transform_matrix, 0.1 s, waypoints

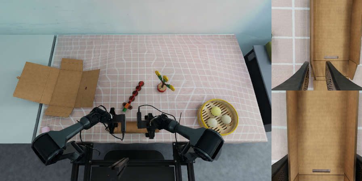R 136 -83 16, 0 26 -97, 100 2 1, 73. L 161 97 49, -2 -24 -97, -100 0 2, 22. Camera 6 -21 1016, 35 0 -94, 0 -100 0
right matrix: -0.025 1.000 0.001 0.136 0.965 0.024 0.260 -0.083 0.260 0.007 -0.966 0.016; gripper: 0.073
left matrix: 0.006 -1.000 -0.016 0.161 -0.971 -0.002 -0.240 0.097 0.240 0.017 -0.971 0.049; gripper: 0.022

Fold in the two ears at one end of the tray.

right matrix: -0.023 1.000 0.010 0.134 0.966 0.020 0.259 -0.085 0.259 0.016 -0.966 0.014; gripper: 0.072
left matrix: 0.005 -1.000 0.002 0.148 -0.967 -0.005 -0.254 0.106 0.254 0.000 -0.967 0.057
